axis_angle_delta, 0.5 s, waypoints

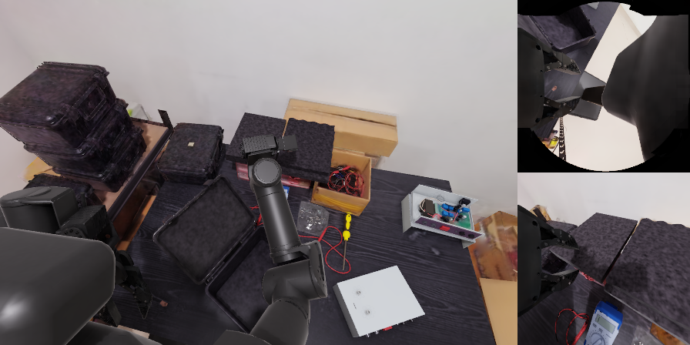R 641 -93 170, 51 24 -82, -75 -35 -57, 53. L 84 57 224, -52 -32 -79, -45 89 -7, 59. Camera 89 -242 861, 58 13 -81, 21 -98 0

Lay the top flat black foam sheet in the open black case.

right position: 0.6 -0.4 -1.5; rotation: -0.63 0.69 -0.35 1.5; gripper: 5.4
left position: 0.0 0.0 0.0; rotation: -0.99 -0.14 0.05 0.1; gripper: 5.8
